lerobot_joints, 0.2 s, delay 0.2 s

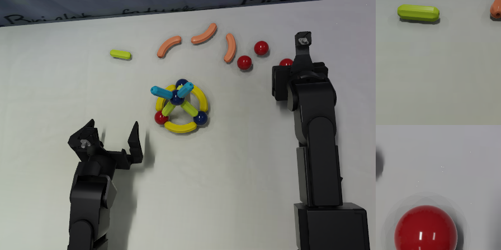R joints -29 0 7 -69 -4 1 59, 598 -146 33, 64 9 -77, 14 -99 0, 58. L joints -5 -5 2 106 5 0 -33, 434 240 65, 93 2 -38, 2 -100 -1, 99. Camera 288 -26 752, 23 14 -96, 10 -99 -12
{"right_j1.pos": -29.3, "right_j2.pos": 0.5, "right_j3.pos": 7.3, "right_j4.pos": -69.4, "right_j5.pos": -4.1, "right_j6.pos": 0.7, "right_j7.pos": 58.6, "right_grip.pos": 58, "left_j1.pos": -5.3, "left_j2.pos": -5.1, "left_j3.pos": 1.7, "left_j4.pos": 105.7, "left_j5.pos": 4.6, "left_j6.pos": 0.4, "left_j7.pos": -32.6, "left_grip.pos": 99}

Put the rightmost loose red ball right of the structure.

{"right_j1.pos": -31.1, "right_j2.pos": 0.6, "right_j3.pos": 9.5, "right_j4.pos": -64.8, "right_j5.pos": -5.4, "right_j6.pos": -0.7, "right_j7.pos": 54.9, "right_grip.pos": 59, "left_j1.pos": -5.3, "left_j2.pos": -5.3, "left_j3.pos": 1.9, "left_j4.pos": 105.8, "left_j5.pos": 4.9, "left_j6.pos": 0.3, "left_j7.pos": -32.7, "left_grip.pos": 99}
